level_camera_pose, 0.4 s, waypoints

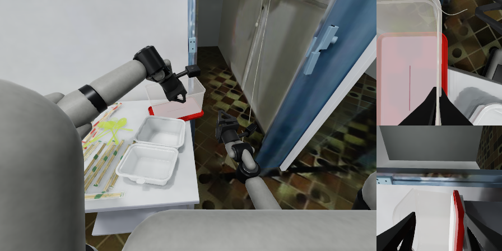R 126 469 500, -23 -6 97, -1 100 6, 51. L -24 400 524, 41 88 23, 35 8 -93, 2. Base. Camera 510, -1 72 70, 100 1 0
R531617375477494597499600506051 L494600381541588523535508407002 B500500500

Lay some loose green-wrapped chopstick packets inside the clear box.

R531617375477494597499600506052 L494601381540589523535508407040
